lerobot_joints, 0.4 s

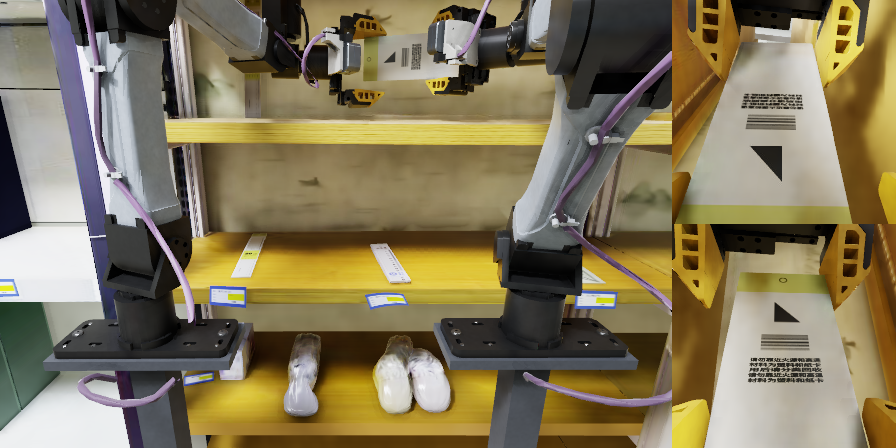R joints -15 53 47 6 -61 -89, 297 -162 372, 70 71 -1, 3 -1 100, 74. L joints -23 91 72 15 64 87, 331 -73 363, 5 -100 -3, -11 2 -99, 92. Camera -413 2 293, 96 0 -29, 0 -100 0
{"right_j1.pos": -15.4, "right_j2.pos": 53.5, "right_j3.pos": 46.8, "right_j4.pos": 5.6, "right_j5.pos": -61.0, "right_j6.pos": -89.4, "right_grip.pos": 79, "left_j1.pos": -23.1, "left_j2.pos": 91.1, "left_j3.pos": 72.0, "left_j4.pos": 15.4, "left_j5.pos": 64.2, "left_j6.pos": 87.5, "left_grip.pos": 98}

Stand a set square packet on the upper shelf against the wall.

{"right_j1.pos": -15.5, "right_j2.pos": 52.5, "right_j3.pos": 45.0, "right_j4.pos": 5.5, "right_j5.pos": -61.0, "right_j6.pos": -89.3, "right_grip.pos": 74, "left_j1.pos": -23.6, "left_j2.pos": 92.4, "left_j3.pos": 72.0, "left_j4.pos": 18.1, "left_j5.pos": 63.2, "left_j6.pos": 86.7, "left_grip.pos": 85}
